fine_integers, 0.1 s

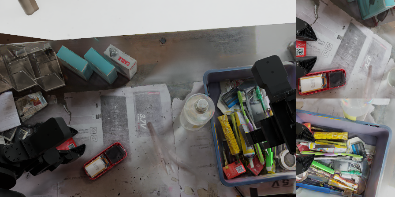R 230 -212 127, 0 0 -100, 26 -97 0, 23. L 256 221 35, 22 -44 -87, -89 -46 0, 32. Camera 170 44 916, 20 -2 -98, -8 -100 0
22964,-21237,12681,-31149,-4055,-12,2317,25610,22064,3467,23957,-14605,6270,3152

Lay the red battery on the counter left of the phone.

22996,-21239,12702,-31147,-4068,-42,2438,24180,22128,3318,24185,-14306,6329,2058
